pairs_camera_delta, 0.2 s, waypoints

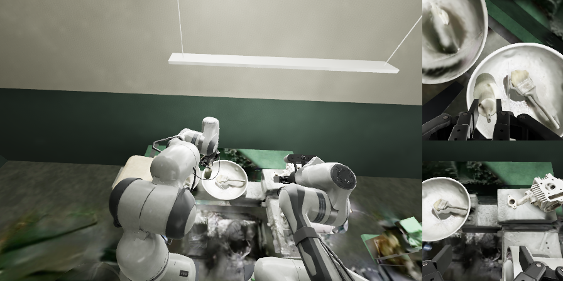R 349 188 781, 0 25 97, 100 3 0, 88. L -10 149 1021, -2 69 73, 81 -41 41, 27. Camera 1088, 2 -69 -72

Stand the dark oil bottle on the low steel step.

L: position x=+111 y=-6 z=+7 rotation rx=-0.5 ry=-3.1 rz=-2.6 grip=-26
